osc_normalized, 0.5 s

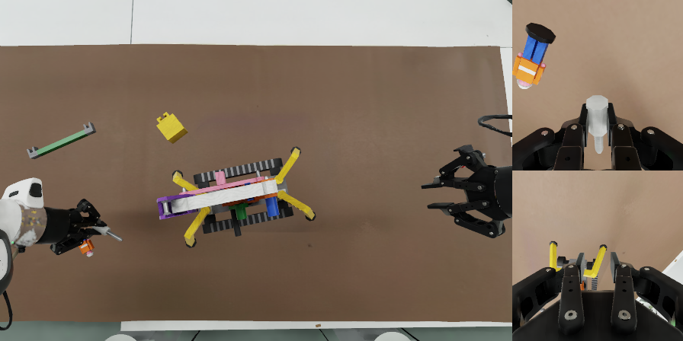R 470 -330 262, -3 33 -94, -97 -24 -6, 35. L 395 401 64, -13 -22 -97, 86 -51 0, 20. Camera 462 0 748, 11 0 -99, 0 -100 0

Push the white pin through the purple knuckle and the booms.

[0.000, 0.000, 0.000, 0.000, 0.000, 0.000, 0.19, 0.200, -0.206, 0.174, -0.010, 0.070, -0.273, 1.00]
